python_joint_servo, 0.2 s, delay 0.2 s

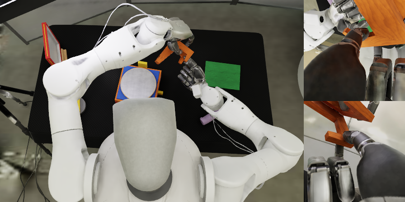R joints 49 -59 15 102 42 5 10, 504 -128 249, 53 55 65, -42 -50 76, 10, tips -38 -87 194, -37 -103 194, -22 -79 98, -2 -81 91, 17 -86 81. L joints 103 -14 -4 72 -82 29 -2, 511 -120 307, -5 -18 -98, 81 -58 7, 25, tips -42 80 194, -42 114 195, -24 80 97, -4 80 92, 15 86 82. Camera -12 -11 1218, 31 1 -95, 3 -100 0
right.servo_j([0.850, -1.032, 0.259, 1.777, 0.734, 0.093, 0.167])
right.gripper.move(0.010)
right.move_thumb(-0.038, -0.087, 0.194)
right.move_index(-0.037, -0.103, 0.194)
right.move_middle(-0.022, -0.079, 0.098)
right.move_ring(-0.002, -0.081, 0.091)
right.move_little(0.017, -0.086, 0.081)
left.servo_j([1.792, -0.240, -0.063, 1.260, -1.427, 0.514, -0.041])
left.gripper.move(0.025)
left.move_thumb(-0.042, 0.080, 0.194)
left.move_index(-0.042, 0.114, 0.195)
left.move_middle(-0.024, 0.080, 0.097)
left.move_ring(-0.004, 0.080, 0.092)
left.move_little(0.015, 0.086, 0.082)

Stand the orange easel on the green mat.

right.servo_j([0.785, -0.781, 0.263, 1.467, 0.668, 0.458, 0.191])
right.gripper.move(0.000)
right.move_thumb(-0.038, -0.087, 0.195)
left.servo_j([1.710, -0.295, 0.010, 1.193, -1.322, 0.467, 0.114])
left.gripper.move(0.000)
